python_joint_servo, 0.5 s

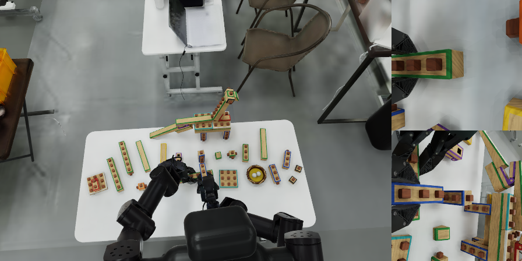R joints -22 -18 75 -73 -51 -5 -47, 445 -18 66, 80 8 -59, 12 -99 2, 32. L joints -35 8 -45 -43 159 -10 53, 456 34 19, 4 -50 -87, 100 9 -1, 32. Camera 7 38 1464, 45 -2 -89, -7 -100 -1
right.servo_j([-0.380, -0.322, 1.308, -1.269, -0.898, -0.091, -0.820])
right.gripper.move(0.032)
left.servo_j([-0.611, 0.147, -0.789, -0.758, 2.780, -0.180, 0.920])
left.gripper.move(0.032)

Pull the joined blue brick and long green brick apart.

right.servo_j([-0.377, -0.335, 1.308, -1.275, -0.899, -0.107, -0.796])
right.gripper.move(0.000)
left.servo_j([-0.601, 0.148, -0.795, -0.747, 2.775, -0.183, 0.922])
left.gripper.move(0.000)
